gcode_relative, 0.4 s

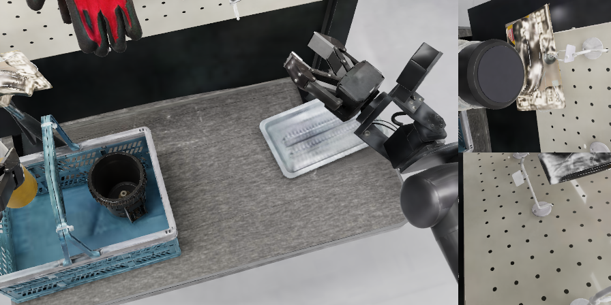R 578 -177 287, 83 55 14, 56 -79 -25, 63. L 481 275 347, 80 -18 -57, -21 -98 1, 54. Camera 149 59 921, 42 -12 -90, -27 -96 0

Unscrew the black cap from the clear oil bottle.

T1 G91 G1 X-28.4 Y12.1 Z19.7 A-4.1 B2.0 C2.6 S62.2
T2 G91 G1 X-23.4 Y-98.2 Z28.8 A0.3 B0.3 C-20.3 S12.1
